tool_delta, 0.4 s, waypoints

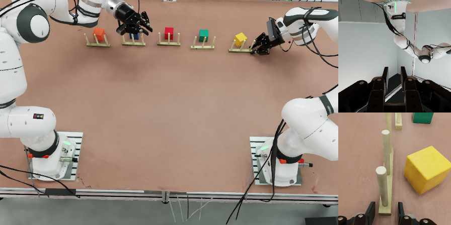R 491 1154 904, -69 72 2, 2 0 100, 36. L -79 872 782, 75 -2 -67, 67 -2 75, 24. Camera 1169, 1 91 40, 100 -2 0

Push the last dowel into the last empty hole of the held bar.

R503497475500500500501 L483442518499501499501
